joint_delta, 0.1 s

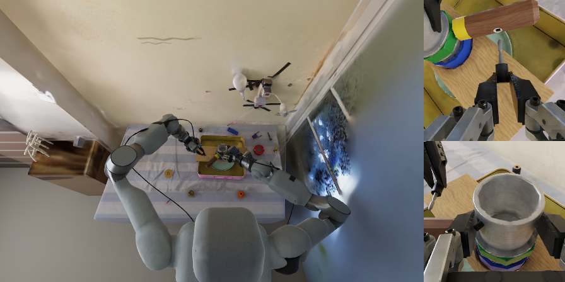R joints -23 36 -34 110 61 -24 6, 525 -18 151, 59 61 -53, 72 -70 0, 56. L joints -36 -58 97 -66 -42 -38 60, 506 98 133, -22 -53 -82, -69 68 -26, 12. Camera 36 25 1293, 43 1 -90, 0 -100 -1

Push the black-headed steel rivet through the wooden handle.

R499500499500501500496486 L495497501487505518497488
